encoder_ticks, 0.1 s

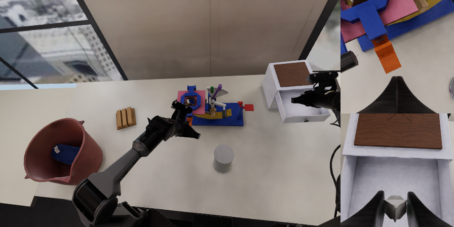R joints -10 103 -84 19 40 -29, 480 -354 203, 63 6 -77, 10 -99 0, 21. L joints -30 87 -68 2 44 -7, 343 107 191, 45 -22 -87, -42 -91 1, 0. Camera -6 1 892, 50 22 -84, 12 -98 -18
1929,3214,1087,2267,2507,1721,21,1702,3036,1273,2076,2554,1971,0

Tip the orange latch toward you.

1929,3214,1087,2267,2507,1721,0,1712,3027,1286,2059,2540,2010,0
